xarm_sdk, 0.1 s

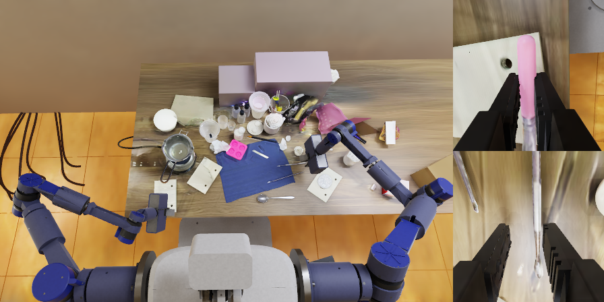R 471 -387 28, -2 10 -99, 100 9 -1, 20. L 262 245 41, 22 -16 -96, -97 8 -24, 8. Camera 57 -12 1310, 35 0 -94, -2 -100 0
right.set_servo_cartesian([470.8, -386.6, 28.1, -179.4, -6.0, 94.9])
right.set_gripper_position(207)
left.set_servo_cartesian([261.8, 245.5, 40.7, -166.1, -7.9, -96.6])
left.set_gripper_position(82)

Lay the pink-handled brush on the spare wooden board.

right.set_servo_cartesian([472.9, -387.0, 29.8, -179.8, -5.9, 94.8])
right.set_gripper_position(196)
left.set_servo_cartesian([262.9, 247.0, 39.2, -166.0, -8.1, -96.4])
left.set_gripper_position(0)
